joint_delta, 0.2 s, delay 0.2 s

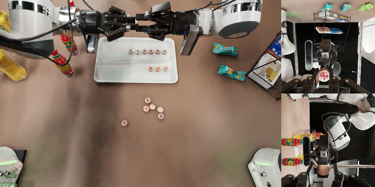R joints 31 14 1 -128 115 108 121, 428 -5 310, -1 100 0, 0 0 100, 42. L joints 0 16 -34 -129 -113 117 -30, 427 12 308, 1 -100 0, 100 1 0, 24. Camera 0 0 700, 41 -2 -91, 0 -100 2

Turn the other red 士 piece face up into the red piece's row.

R487455479456438508468499 L524457510477568505507476
